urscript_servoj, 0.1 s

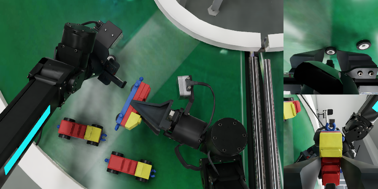R joints 20 132 73 57 -59 88, 452 63 135, 20 98 -1, 0 1 100, 31. L joints -6 138 105 -25 11 15, 575 166 13, 50 -23 -83, 41 91 -1, 27. Camera 328 19 750, 24 6 -97, 24 -97 0
servoj([0.3511, 2.2986, 1.2773, 1.0023, -1.0331, 1.5349]) # right
rq_move(160) # right
servoj([-0.1013, 2.4074, 1.8364, -0.4409, 0.1992, 0.2628]) # left
rq_move(173) # left

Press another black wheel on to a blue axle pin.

rq_move(203) # right
servoj([-0.1010, 2.4109, 1.8418, -0.4377, 0.1927, 0.2607]) # left
rq_move(213) # left
